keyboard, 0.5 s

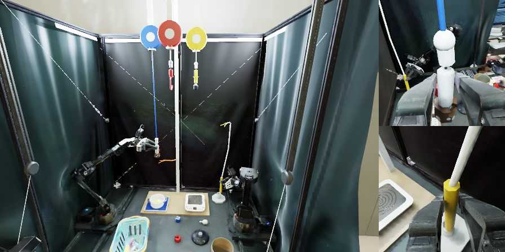R 265 844 1290, -64 27 72, 75 1 66, 18. L -216 484 1137, 98 4 -19, -19 0 -98, 21. Camera 1026, 0 28 96, 100 -1 0

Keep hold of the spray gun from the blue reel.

R> a8 f7 w5 x18 L> x21
